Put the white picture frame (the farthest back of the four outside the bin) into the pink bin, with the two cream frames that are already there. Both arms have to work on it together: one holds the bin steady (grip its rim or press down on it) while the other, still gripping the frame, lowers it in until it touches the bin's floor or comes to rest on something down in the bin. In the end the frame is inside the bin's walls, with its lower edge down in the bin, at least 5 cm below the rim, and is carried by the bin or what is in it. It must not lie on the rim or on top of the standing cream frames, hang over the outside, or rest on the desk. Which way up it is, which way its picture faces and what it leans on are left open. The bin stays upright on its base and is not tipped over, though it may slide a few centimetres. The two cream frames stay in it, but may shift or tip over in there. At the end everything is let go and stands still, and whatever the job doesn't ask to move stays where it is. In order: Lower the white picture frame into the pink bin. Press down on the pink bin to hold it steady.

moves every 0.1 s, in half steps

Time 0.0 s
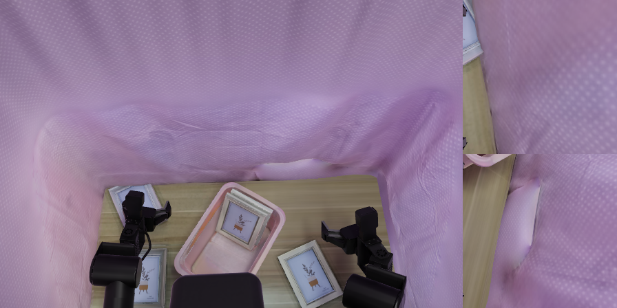C566 R574786332475559577596503529107e569778217 L436815354511557581599500487107e425782227

R482506496500490500488 L491514505493508508490
R462510492503482501488 L483528511484518517490
R453516488501478502479 L475530517481522521484
R452518486501478502485e526482471 L474526520481522521489e425480561
R455518487500478500479e536480473 L476528515482520523485e431476558
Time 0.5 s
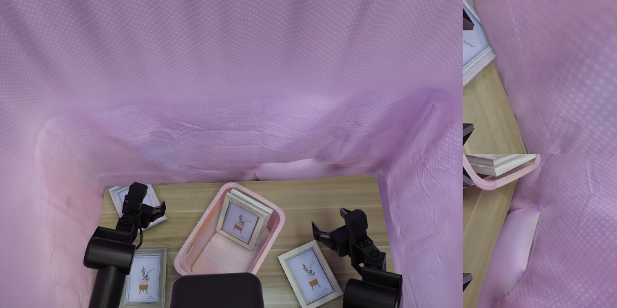C566 R564788330463556574590503544082e572775213 L432823356514570570595510470088e413779237

R458520483499478498486 L477526512484522522489
R454516485500478500480 L483524502483522520487
R452518486501476502486 L479522499481520521492
R452518486501476502479e533482490 L485518492481522521490
R454518485500478500486e537482493 L484516490482522523494
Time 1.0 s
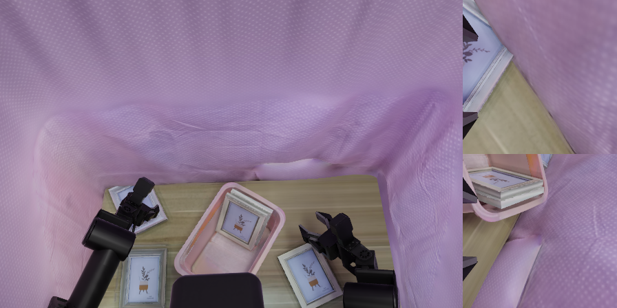C566 R553791327448555565579502561053e578772210 L428830354513584553584519450070e401772249

R457518486502478499480 L486516485482520523491
R452516486501478502486 L487514480481520521494
R452518486500478500479 L489512479481522521491
R452514486500476500486 L487512480484522522494
R455514487501476502480 L487512480484522522492
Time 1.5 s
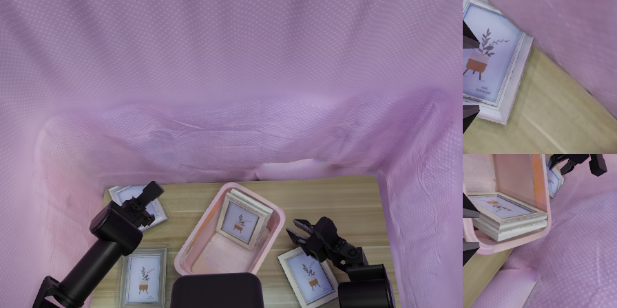C566 R541795324436554554565501576023e583770210 L426834347506593536569522431058e393765258

R457512491503480501486 L489514479483520520494
R472508494500488500491 L491506491491512513500
R477506494500488500486 L492504493492510511494
R475506495503488501487 L492506488490512512495
R475508495503488501495 L491506491490510512500
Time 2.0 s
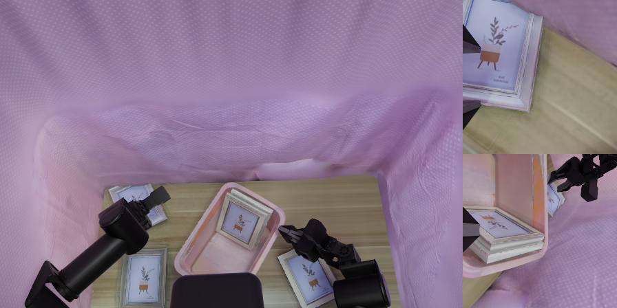C566 R534797322429553547555500583000e586770212 L425837343499597525557521421049e391760265

R480506497500490500500 L492504493493508508500
R490502498 L495502498496504506500
R496500500 L494502496496506506495
L496504493495508507495
L495504494495508507500
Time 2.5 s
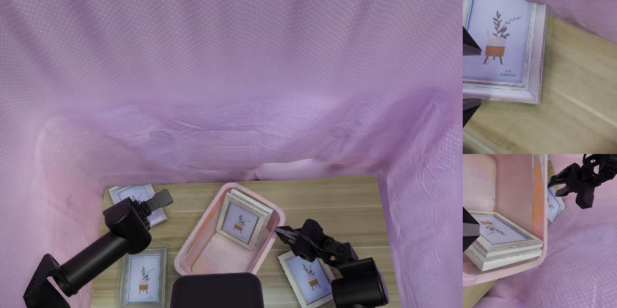C566 R532797322428553545553500585000e586770214 L424838341495598521552521417045e391757268

L495504494495506507500
L493504495495506507500
L495504494495506507500
L495502498497504504500
L496500502
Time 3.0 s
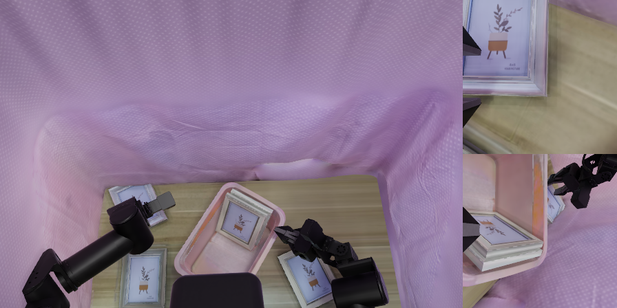C566 R532797322428553545553500585000e586770214 L424839339492598517546519413045e391756271

L496498502
hold
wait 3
R500502500 L500504500
R500504500 L503508501
R497506499 L502512499
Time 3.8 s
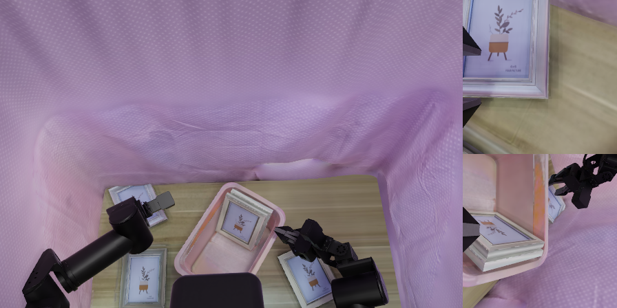C566 R532798322428553544553500585000e586770214 L423840340491598517546519413045e391756271

R497504499 L504510498
R497504499 L504510498
R498506501 L504510500
R497506499 L505512502
R497504499 L504508500
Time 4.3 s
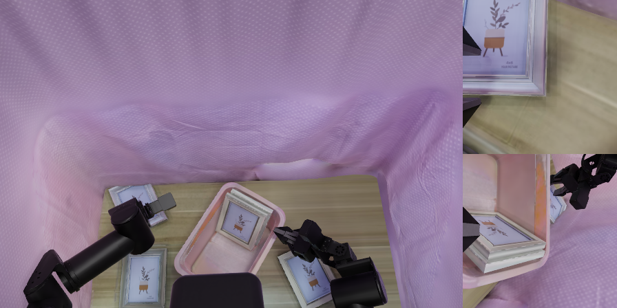C566 R532799322428554544552500585000e586770214 L424842339491598517546519413045e392757270

R497504499 L504508500
R499506498 L503510501
R499506498 L504510503501500502500
R499506498 L503508501
R497506499 L504510500
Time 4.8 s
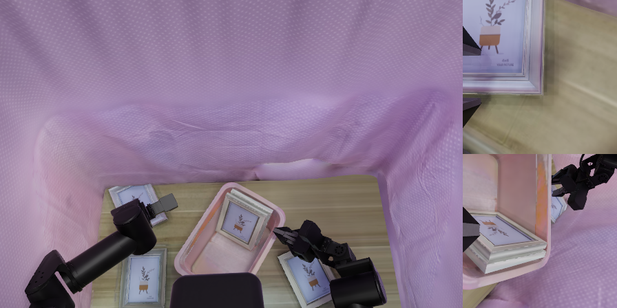C566 R532800322428553544552500585000e586770214 L425844340491598517546520413045e393758271

R496506497 L502510499
R496506497 L504512498
R497506499 L504510500
R499506498 L504510500
R497506499501502502500 L504510500
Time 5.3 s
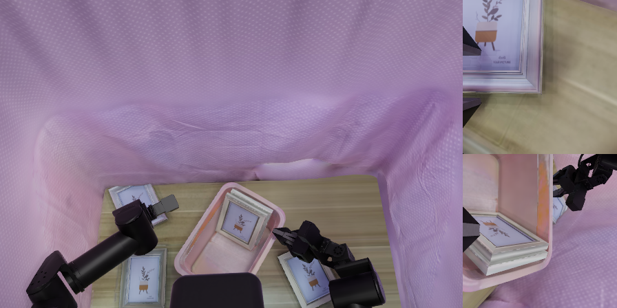C566 R531802322428553545553500585000e586770213 L425846340491598517546520413045e394759271

R497506499 L504512498
R498506496 L503508501
R498504496 L501508502
L501510502
L501510502
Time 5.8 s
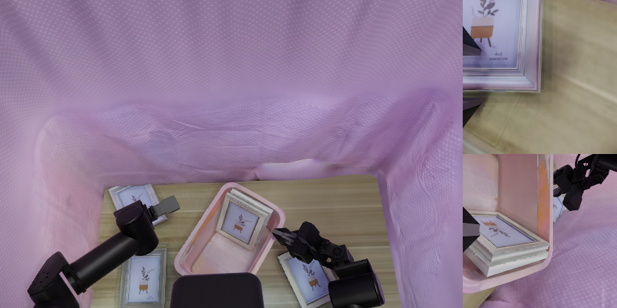C566 R531802322428553545553500585000e585770213 L425848340491598517546520413045e395760270

L503508501
L501508502
L500510500
L500510500
L503510501
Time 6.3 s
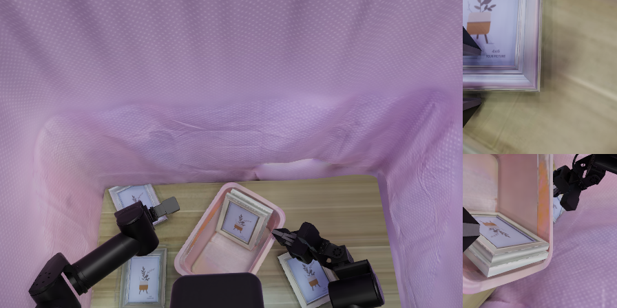C566 R531802321428553545553500585000e585770213 L425851339491598517546519413045e396761270

L503510501
L501510502
L500512500
L500512500
L500500500
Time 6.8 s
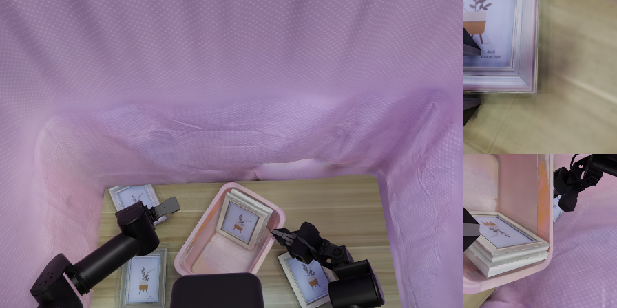C566 R531802321428553545553500585000e585770213 L425852340491598518546520414045e397761270

L500500500
hold
hold
hold
L502498499
hold
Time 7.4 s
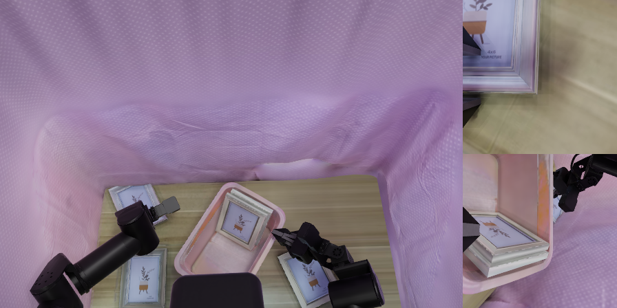C566 R531802321428553545553500585000e585770213 L425852340491598517546520413045e397761270

hold
hold
hold
L500500500502500499460
L500500500502500499460
L500504496500500500468
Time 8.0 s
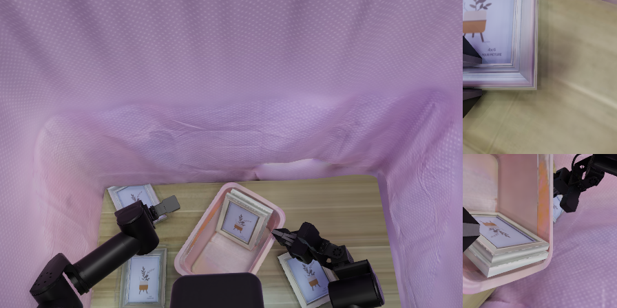C566 R531802321428553545553500585000e585770213 L425851341491598519546521414027e397761270

L499506494498500501473
L499506494498500501473
L499506494498500501473
L499498494
L499490494
L498474496
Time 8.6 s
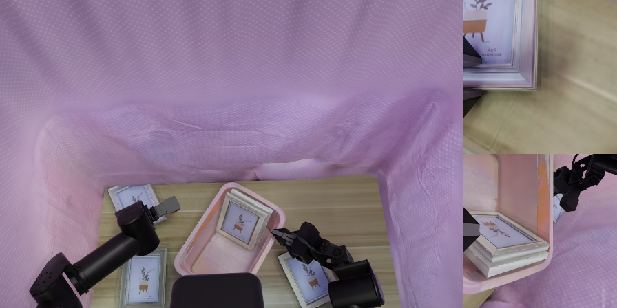C566 R531802321428553545553500585000e585770213 L426850339491598517546519413027e396761270

L497462504
L497452508
L499446507
L498464510
L498486510
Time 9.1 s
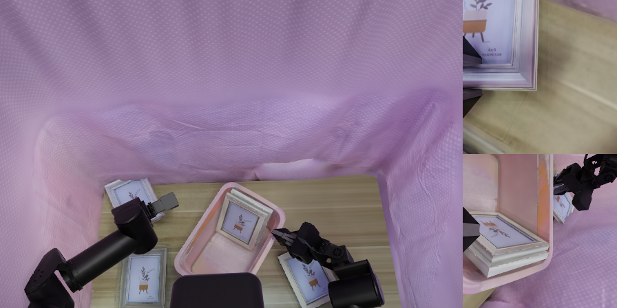C566 R531802321428553545553500585000e585770213 L426841340491598517546519413027e393757271

L497498504
L499498503
L499498503
L499498503
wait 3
R498504501
R499508503
R499506503
R498504505
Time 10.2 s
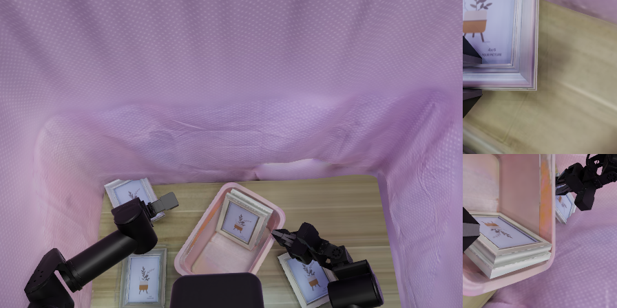C566 R530804321428553545553500585000e585770213 L425841340491598518546520413027e393757271

R498506505
R498504505
R500504504
R499504503
R499506503
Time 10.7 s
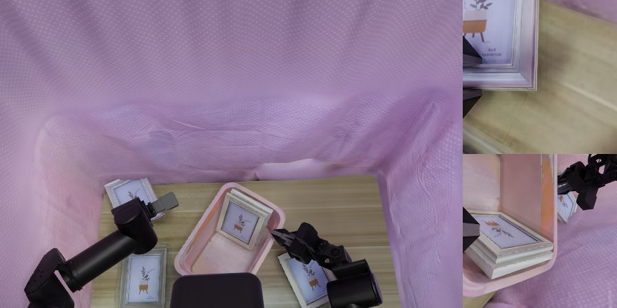C566 R530806322428553545553500585000e585770213 L425841340491598518546520413027e393757271

R499506503
R499506503
R499504503
R501504502
R501506502
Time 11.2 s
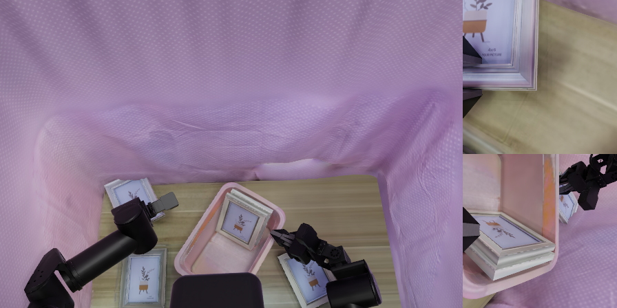C566 R530807322428552545553500585000e584771213 L425841340491598518546520413027e393757271

R500500500
hold
hold
hold
hold
L514474493496508500490
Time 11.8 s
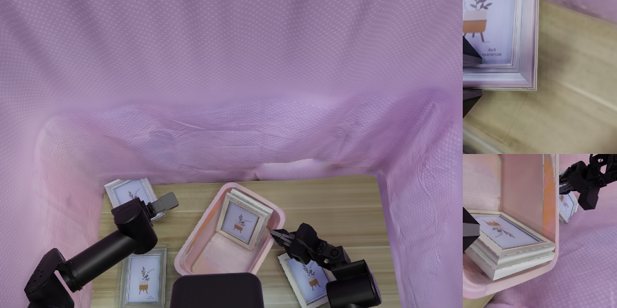C566 R530807322428553545553500585000e584771213 L426840339491598517545519413027e393756272

R500502500 L530450485490516498490
L537438490490520498490
L534438492490518498490
L536436491490518498490
L535438489491520500490
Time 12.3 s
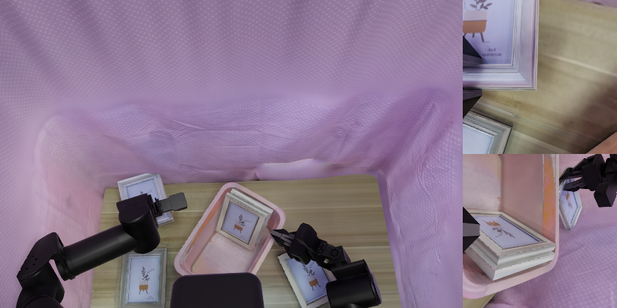C566 R530807322428553545553500585000e584771213 L435826335495600507531508405027e390747279

L535438489491520500490
L534438487490518498490
L533438490490518498490
L534438487490518498490
L537438488490520498490
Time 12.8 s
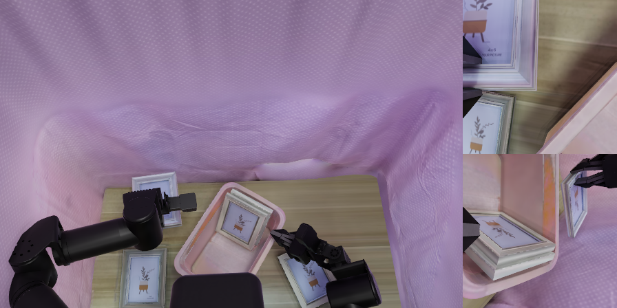C566 R530807322428553545553500585000e584771213 L444811330497600497516497401027e390736286

L538440487490520498490
L538438487490520498490
L540436486490520498490
L538438487490520498490
L539442484490520498490
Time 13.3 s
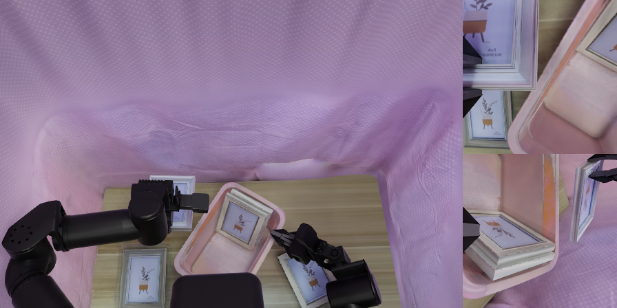C566 R530807322428553545553500585000e584771213 L453796325497599487499487401027e392725293

L539442480488520499490
L536446479488520499490
L536452475491520500490
L537456463489522501490
L535462464489520501490
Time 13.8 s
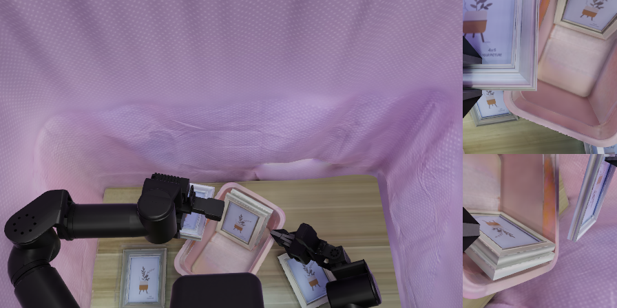C566 R530807322428553545553500585000e584771213 L462784318494597477482476405027e398717299

L534470460490520503490
L536472448490522503490e532462522
L533476450490520503490e531460520
L529478456493520504490
L532486443491520505490
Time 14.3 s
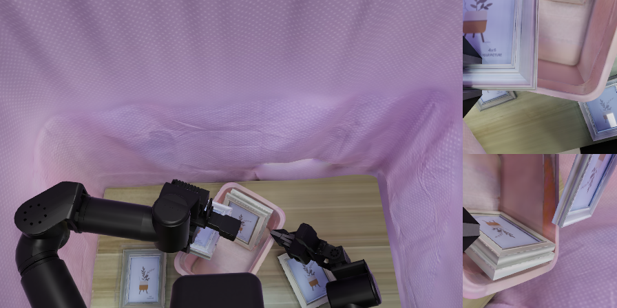C566 R530807322428553545553500585000e584771213 L471778305488595470467468411027e405710303

L533488436488522504490
L533490436488522504490e546478519
L533492436489522505490e553476520
L528492450492520506490
L522522468484512508490
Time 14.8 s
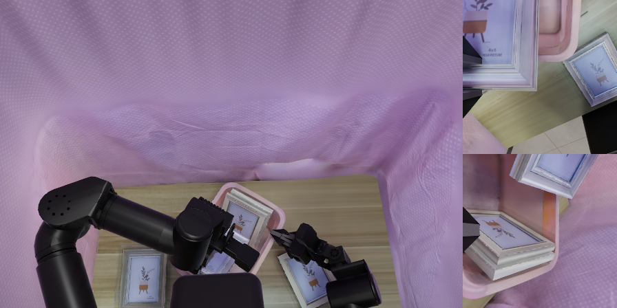C566 R530807322428553545553500585000e584771213 L478776292479591465454460421027e416708308

L517550485475508513490
L512566496472504516490e553518511
L508570507475500517490e554518508
L504550512484500513490
L502552504484500513490
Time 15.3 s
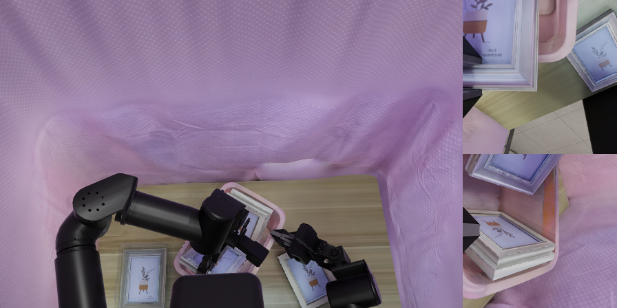C566 R530807322428553545553500585000e584771213 L481790292468579448457439433027e427714310

L504560503481500512490
L502544499487500509490
L500538496488500508490
L500538496490500507490
L497540495490500507490e526516498
